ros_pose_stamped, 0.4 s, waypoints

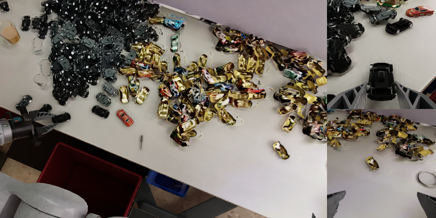R 252 -397 192, 75 32 -58, 39 -92 -1, 78. L 235 472 19, 63 -53 -57, -64 -77 -1, 30. Camera 94 12 1099, 28 12 -95, 38 -93 0
right_pose: {position: {x: 0.2521, y: -0.3967, z: 0.1918}, orientation: {x: -0.872, y: -0.173, z: -0.448, w: 0.097}}
right_gripper: {position: 0.0784}
left_pose: {position: {x: 0.2355, y: 0.4717, z: 0.0194}, orientation: {x: 0.831, y: -0.304, z: 0.438, w: 0.157}}
left_gripper: {position: 0.0304}

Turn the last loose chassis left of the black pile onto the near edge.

left_pose: {position: {x: 0.2309, y: 0.4713, z: 0.0179}, orientation: {x: 0.865, y: -0.314, z: 0.366, w: 0.137}}
left_gripper: {position: 0.0408}
